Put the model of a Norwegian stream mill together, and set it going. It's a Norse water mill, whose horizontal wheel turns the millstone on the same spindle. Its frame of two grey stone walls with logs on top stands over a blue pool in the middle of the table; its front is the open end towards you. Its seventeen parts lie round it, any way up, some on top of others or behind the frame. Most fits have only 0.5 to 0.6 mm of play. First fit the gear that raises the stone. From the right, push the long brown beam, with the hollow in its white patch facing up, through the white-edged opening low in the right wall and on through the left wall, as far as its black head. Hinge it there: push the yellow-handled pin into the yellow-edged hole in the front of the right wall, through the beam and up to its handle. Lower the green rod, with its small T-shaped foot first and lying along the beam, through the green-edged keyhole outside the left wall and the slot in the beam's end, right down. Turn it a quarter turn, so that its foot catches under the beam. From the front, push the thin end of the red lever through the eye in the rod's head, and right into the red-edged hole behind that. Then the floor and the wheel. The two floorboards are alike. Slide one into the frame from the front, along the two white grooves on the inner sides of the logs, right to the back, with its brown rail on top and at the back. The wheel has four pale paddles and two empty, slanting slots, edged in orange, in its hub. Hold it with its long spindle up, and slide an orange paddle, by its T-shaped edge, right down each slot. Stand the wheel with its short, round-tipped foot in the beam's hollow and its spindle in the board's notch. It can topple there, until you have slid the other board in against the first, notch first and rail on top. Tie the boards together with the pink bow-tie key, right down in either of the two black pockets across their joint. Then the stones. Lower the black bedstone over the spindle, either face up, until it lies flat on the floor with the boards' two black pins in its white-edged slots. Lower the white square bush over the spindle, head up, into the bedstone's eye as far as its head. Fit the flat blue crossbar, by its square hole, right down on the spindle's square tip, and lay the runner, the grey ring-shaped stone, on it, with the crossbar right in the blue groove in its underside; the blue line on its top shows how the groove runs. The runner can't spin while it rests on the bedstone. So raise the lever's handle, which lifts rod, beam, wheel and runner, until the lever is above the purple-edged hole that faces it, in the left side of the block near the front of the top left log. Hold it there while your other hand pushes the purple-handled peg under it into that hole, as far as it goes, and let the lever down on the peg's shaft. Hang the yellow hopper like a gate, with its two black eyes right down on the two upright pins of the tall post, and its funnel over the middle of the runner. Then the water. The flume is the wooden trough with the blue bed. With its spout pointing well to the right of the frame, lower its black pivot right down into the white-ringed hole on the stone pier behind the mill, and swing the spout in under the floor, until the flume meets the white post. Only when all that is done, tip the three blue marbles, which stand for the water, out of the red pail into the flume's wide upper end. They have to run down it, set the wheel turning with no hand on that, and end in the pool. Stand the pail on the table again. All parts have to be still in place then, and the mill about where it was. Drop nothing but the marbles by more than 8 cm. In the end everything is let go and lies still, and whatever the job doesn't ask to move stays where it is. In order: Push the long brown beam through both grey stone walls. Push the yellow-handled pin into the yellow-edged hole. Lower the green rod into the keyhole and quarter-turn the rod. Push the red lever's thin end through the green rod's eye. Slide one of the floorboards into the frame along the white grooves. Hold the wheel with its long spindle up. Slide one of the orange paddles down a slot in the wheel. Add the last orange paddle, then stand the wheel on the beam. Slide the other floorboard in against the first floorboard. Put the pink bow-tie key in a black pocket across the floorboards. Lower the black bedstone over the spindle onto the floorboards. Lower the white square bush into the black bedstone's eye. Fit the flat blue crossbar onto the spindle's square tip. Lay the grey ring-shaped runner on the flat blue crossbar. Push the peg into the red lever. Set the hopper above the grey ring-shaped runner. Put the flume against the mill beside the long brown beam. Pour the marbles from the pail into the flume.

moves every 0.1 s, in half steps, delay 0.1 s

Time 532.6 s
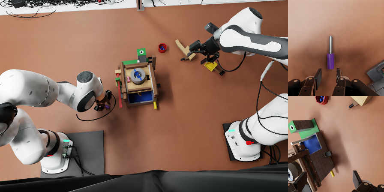C569 R561727385451587493585547478089e650623295 L441782338510599493552500585033e386624293

L507526497
L507524497
L507520497
L507518497
